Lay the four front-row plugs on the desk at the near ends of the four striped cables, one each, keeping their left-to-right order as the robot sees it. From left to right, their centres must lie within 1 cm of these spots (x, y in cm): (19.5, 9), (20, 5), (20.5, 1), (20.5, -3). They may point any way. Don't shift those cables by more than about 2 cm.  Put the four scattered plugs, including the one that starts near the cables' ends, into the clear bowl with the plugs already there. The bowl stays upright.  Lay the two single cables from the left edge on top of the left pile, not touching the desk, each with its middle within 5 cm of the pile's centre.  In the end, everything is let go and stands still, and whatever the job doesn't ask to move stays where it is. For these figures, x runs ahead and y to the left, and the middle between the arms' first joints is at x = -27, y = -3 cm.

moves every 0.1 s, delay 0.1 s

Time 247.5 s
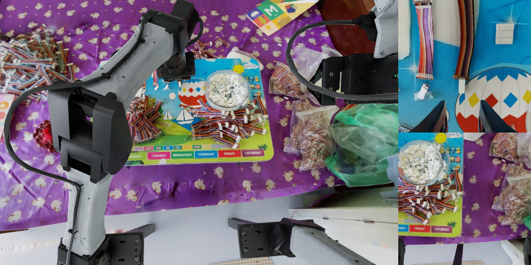C570 R562580301495589546600501508098 L486641345502597523599496509028

L498514497498499504500
L498509498499499504500
L498507498499499503500
L499507498499499503500
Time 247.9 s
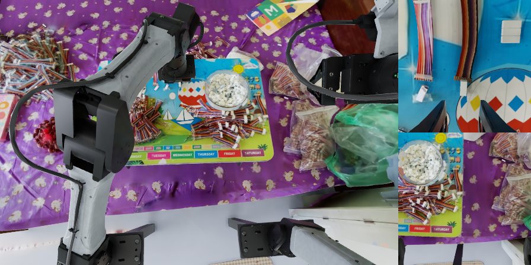C570 R562580301495589546600501508098 L486643344501598522599497510028

L499507498499499503500
L499507498499500503500
L499507498499500503500
L499507498499500503500
L499507498499500503500
L499507498499500503500
L499507498499500503500
L499507498499500503500
L499506498
L498505498
L498503499
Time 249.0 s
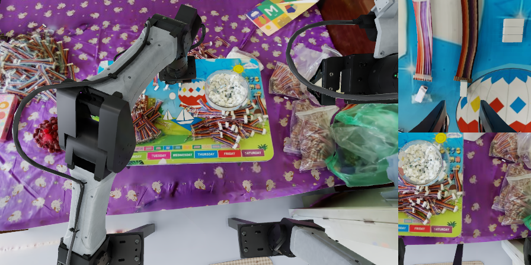C570 R562580301495589546600501508098 L486644344499598522600499509028

L498503499
L499503499
L499503497499503501500
L499503496498507501500
L499507496498507501500
L500509496499506500500
L500512497499504500500
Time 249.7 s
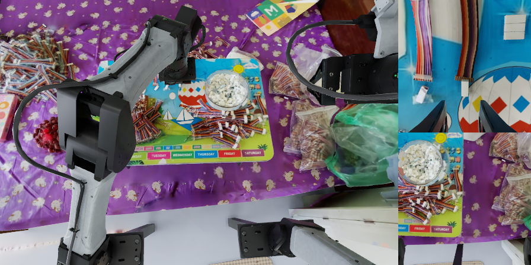C570 R562580301495589546600501508098 L486645343498598521600500506028

L501511498500503499500
L502507501501503498500
L502507501
L502506501
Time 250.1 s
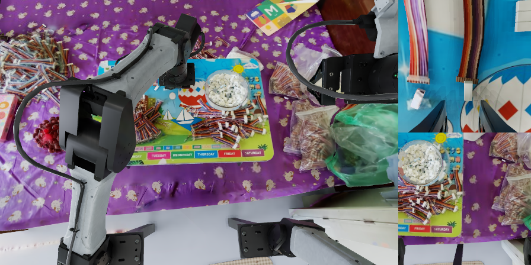C570 R562580301495589546600501508098 L486650342498598520600501505028

L503505500
L502506499
L502506499
L502507498
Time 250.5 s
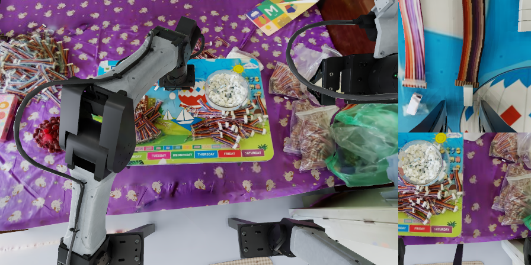C570 R562580301495589546600501508098 L486651342498598521600501505028

L502509497
L502511497
L501512497
L501512497
